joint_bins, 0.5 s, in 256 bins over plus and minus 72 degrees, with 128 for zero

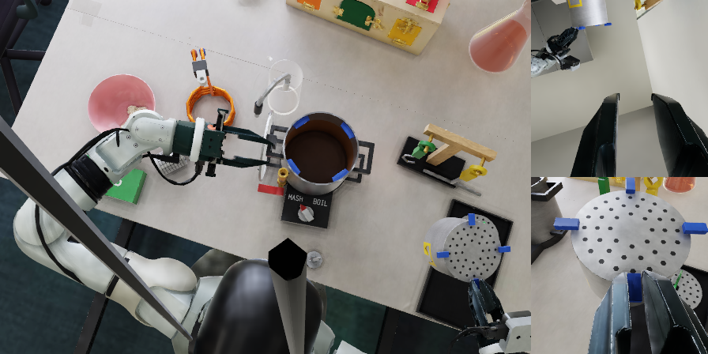R joints 37 -50 -54 -16 54 23 57, 195 -305 155, 82 46 -35, 46 -89 -9, 9. L joints -39 104 -31 -21 98 12 50, 246 93 262, 25 -94 -23, 95 19 27, 23. Camera 87 24 936, 18 7 -98, 38 -92 0

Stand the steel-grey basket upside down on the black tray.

142 133 121 135 116 119 138 0 128 128 128 128 128 128 128 75
